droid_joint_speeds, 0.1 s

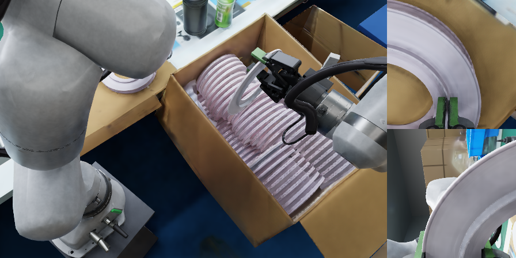R joints 7 9 20 -133 114 110 -55, 455 147 313, 8 100 1, 0 1 -100, 49. L joints -39 22 58 -145 -41 151 34, 405 498 45, 0 0 -100, 38 -93 0, 7. Camera 35 -7 863, 33 26 -91, 62 -78 0

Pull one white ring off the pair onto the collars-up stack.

[0.00, 0.00, 0.00, 0.00, 0.00, 0.00, 0.00, 0.89, 0.08, 0.05, -0.09, 0.02, -0.08, 0.02, 0.06, 1.00]
